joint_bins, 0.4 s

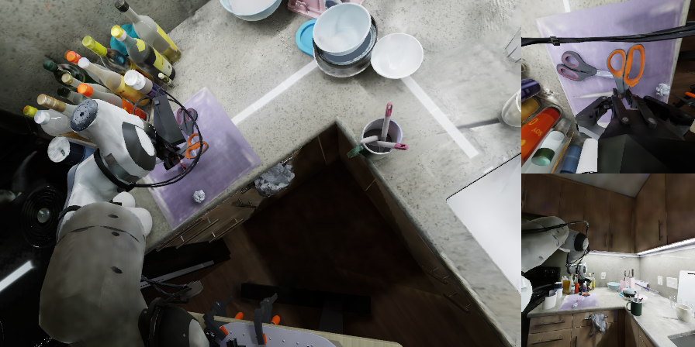R joints 5 37 22 -94 -17 129 -84, 627 270 67, -1 -1 -100, -88 -48 1, 23. Camera 450 -201 852, 14 26 -96, 3 -97 -26

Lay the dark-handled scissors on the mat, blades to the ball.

116 132 136 132 120 125 70 1
